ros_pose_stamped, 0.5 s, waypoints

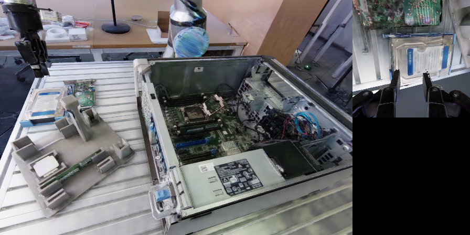R 497 139 89, 0 38 -93, 0 93 38, 34. Camera 269 689 418, -28 -64 -72, -95 29 12
pose: {position: {x: 0.4972, y: 0.1393, z: 0.0894}, orientation: {x: 0.001, y: 0.981, z: 0.193, w: 0.001}}
gripper: {position: 0.0338}

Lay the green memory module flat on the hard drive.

pose: {position: {x: 0.4642, y: 0.3231, z: 0.0740}, orientation: {x: -0.162, y: 0.983, z: 0.076, w: -0.027}}
gripper: {position: 0.0339}
